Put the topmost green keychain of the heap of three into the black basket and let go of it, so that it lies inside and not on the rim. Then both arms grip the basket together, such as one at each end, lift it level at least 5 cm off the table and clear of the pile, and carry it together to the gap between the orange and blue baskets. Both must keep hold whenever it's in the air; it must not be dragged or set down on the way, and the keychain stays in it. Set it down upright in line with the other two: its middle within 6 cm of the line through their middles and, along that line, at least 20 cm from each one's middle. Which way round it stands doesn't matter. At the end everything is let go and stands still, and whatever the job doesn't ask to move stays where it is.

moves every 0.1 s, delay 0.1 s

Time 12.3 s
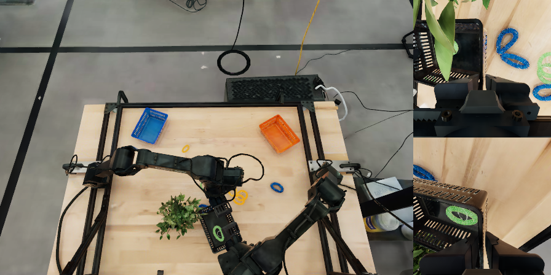C565 R517740257458588523535539415006 L510738290514592464464539585008

R501494501 L500495502
hold
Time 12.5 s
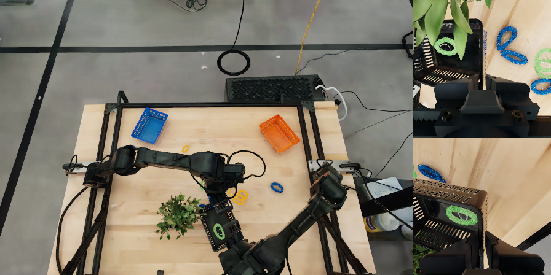C565 R517739257458588523535539415006 L510737290514592464464539585008

hold
hold
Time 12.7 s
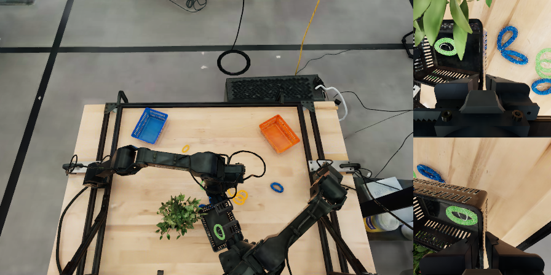C565 R517739257458588523535539415006 L511737291514592464464539585008

hold
R500500512 L499499513
R500500525500499500495 L500500526500499500492
R504501543501491500495 L494500542500491500492
